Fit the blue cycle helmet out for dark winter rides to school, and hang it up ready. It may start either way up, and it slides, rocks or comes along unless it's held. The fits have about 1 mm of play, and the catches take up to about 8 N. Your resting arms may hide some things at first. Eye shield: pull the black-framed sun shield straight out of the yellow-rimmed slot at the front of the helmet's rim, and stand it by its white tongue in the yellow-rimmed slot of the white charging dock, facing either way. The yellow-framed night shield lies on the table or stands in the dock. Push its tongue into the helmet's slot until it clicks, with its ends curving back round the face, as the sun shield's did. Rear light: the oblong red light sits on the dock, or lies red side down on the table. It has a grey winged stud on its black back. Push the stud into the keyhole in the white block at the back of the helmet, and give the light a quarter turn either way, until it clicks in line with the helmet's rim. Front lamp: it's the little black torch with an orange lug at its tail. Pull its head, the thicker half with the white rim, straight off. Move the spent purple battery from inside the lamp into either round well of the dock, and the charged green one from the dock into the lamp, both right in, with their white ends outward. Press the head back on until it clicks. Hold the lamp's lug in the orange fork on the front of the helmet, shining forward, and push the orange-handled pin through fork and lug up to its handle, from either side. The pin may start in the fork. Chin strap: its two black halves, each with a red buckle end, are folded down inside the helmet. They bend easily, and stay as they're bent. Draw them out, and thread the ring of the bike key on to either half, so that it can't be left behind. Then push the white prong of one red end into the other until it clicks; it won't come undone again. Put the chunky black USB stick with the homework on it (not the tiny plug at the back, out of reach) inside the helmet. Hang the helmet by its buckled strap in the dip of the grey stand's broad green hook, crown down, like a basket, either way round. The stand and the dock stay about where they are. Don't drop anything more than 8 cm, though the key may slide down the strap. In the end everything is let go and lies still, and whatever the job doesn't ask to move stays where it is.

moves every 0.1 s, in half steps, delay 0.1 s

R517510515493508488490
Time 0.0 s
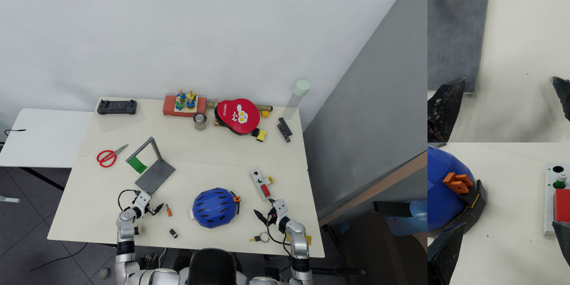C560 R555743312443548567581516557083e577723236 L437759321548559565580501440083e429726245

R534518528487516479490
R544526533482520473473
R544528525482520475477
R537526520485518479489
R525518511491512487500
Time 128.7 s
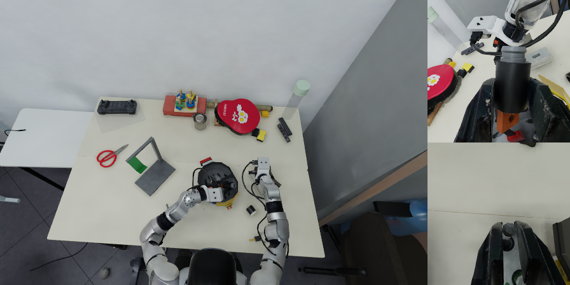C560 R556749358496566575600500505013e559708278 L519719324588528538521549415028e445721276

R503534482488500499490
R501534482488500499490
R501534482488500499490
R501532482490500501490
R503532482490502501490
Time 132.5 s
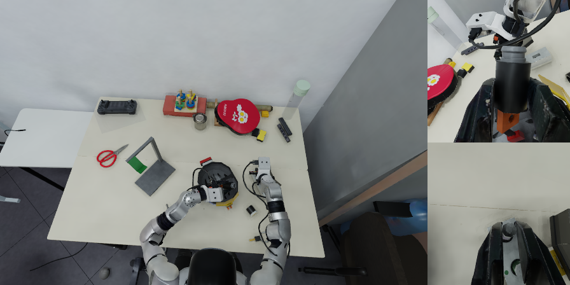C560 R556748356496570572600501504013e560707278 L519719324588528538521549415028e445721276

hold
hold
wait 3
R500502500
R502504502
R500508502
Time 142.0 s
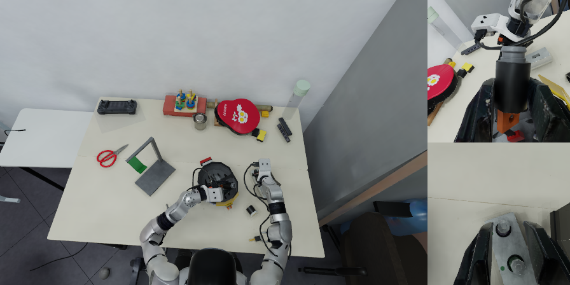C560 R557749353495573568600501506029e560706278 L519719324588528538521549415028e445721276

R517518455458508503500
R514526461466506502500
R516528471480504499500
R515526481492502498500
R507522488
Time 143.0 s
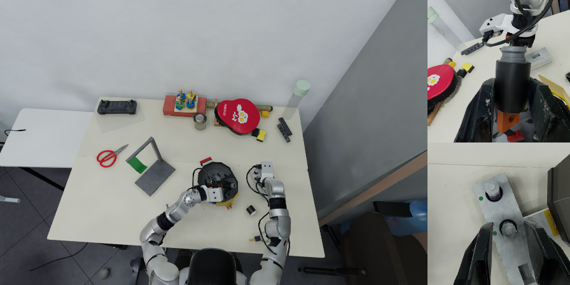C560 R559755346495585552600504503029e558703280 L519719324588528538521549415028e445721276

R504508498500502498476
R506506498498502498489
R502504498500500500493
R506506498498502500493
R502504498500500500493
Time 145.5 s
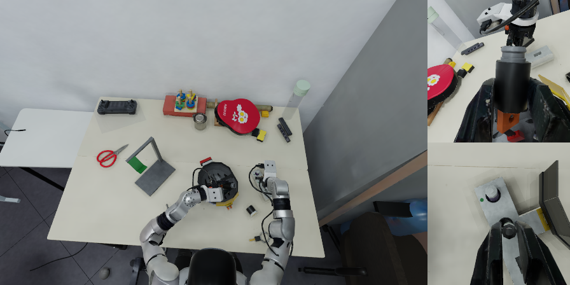C560 R562748342493584553600506504014e564701276 L519719324588528538521549415028e445721276

R434408474528464530490
R436404472528464530490
R442406470528466530490
R446404467528466530490
R446402467528466530490
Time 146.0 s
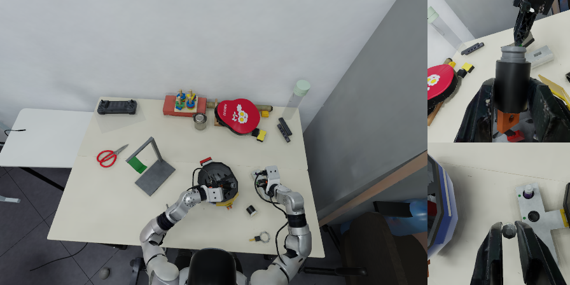C560 R552733335464571561593522529013e575703266 L519719324588528538521549415028e445721276

R448400467528468530490
R450402465528468532490
R454404463528468532490
R456404463528468530490
R454406463528468530490
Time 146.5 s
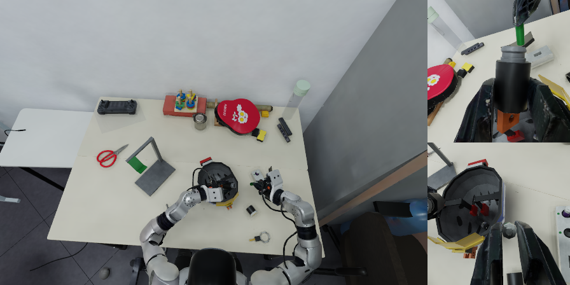C560 R543717327438551560578533553013e580702259 L519719324588528538521549415028e445721276

R454410463528470530490
R460428468526474526490
R466444476521478523490
R473456482519482517490
R479464485515486515490
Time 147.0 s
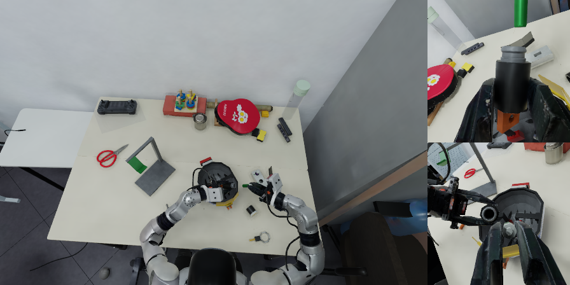C560 R534706321420531552560537570013e581703255 L519719324588528538521549415028e445721276

R487472491513492509490
R490482497508496505490
R490488501506498504490
R488494503506498504490
R488498503
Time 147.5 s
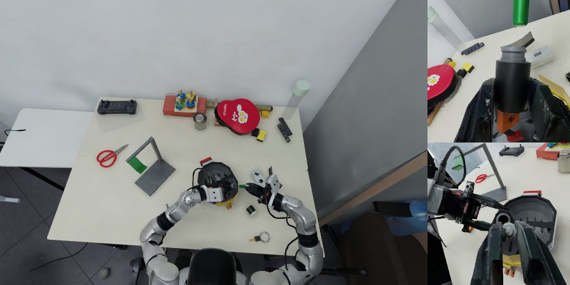C560 R532705320417526550556537574013e581705255 L519719324588528538521549415028e445721276

R490500503
R494494502
R498492500
R500490500
R500488500
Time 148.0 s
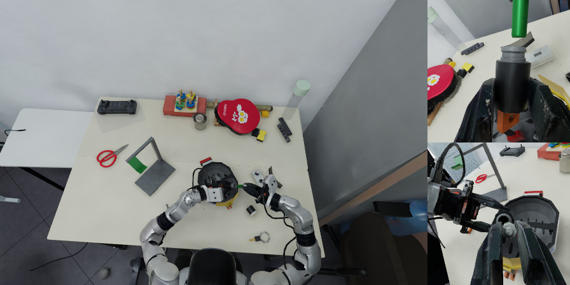C560 R530706320417525550556536574013e580706256 L519719324588528538521549415028e445721276

R500488500
R500488500
R500488500
R500490500
R500492500
R500496500
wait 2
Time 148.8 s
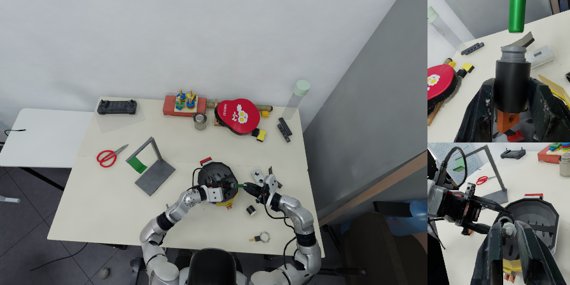C560 R530705320417524550556536575013e580706256 L519719324588528538521549415028e445721276

hold
R496500500
R492500500
R488504503
R486508501
R490508501
R496506500
R498504498
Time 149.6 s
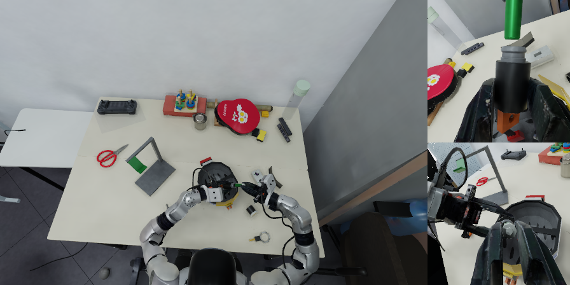C560 R529705321417524551556536575013e580707257 L519719324588528538521549415028e445721276

R498504498
R498504498
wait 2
R496504500
R494506498
R492508500
R490510503
R488512505
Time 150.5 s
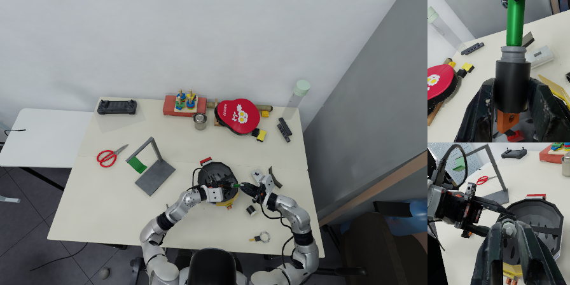C560 R527706321417524551556536575013e579708257 L519719324588528538521549415028e445721276

R492510502
R496504500
hold
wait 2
R494508500
R488512503
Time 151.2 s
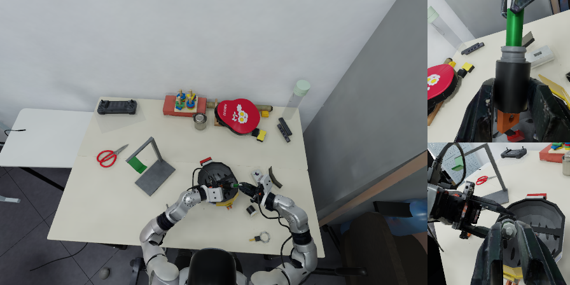C560 R526708321417524551556536575013e579709258 L519719324588528538521549415028e445721276

R486514503
R492508502
R492508502
R490510503
R488512503
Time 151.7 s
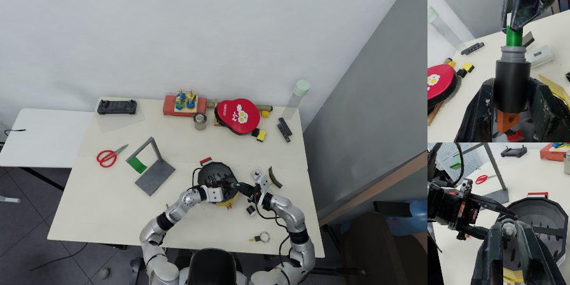C560 R524710322417524551556536575013e578710258 L519719324588528538521549415028e445721276

R488510503
R492506500
R494504498
R496502498 L504498498
R496502496 L504498498
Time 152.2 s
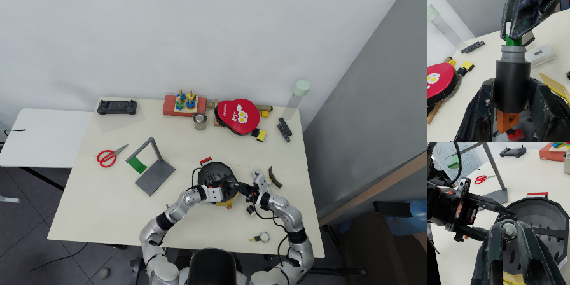C560 R523711323418524551557535574013e577711259 L519720325588528538521549415028e445721276

R496502496 L504498498
R496502496 L504498498
R496502496
R496502498
R496502498
R496502498
R498502498
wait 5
R498498498498500500518
R498498498498500500518
R500498500500500500512
R506502506
R506502506
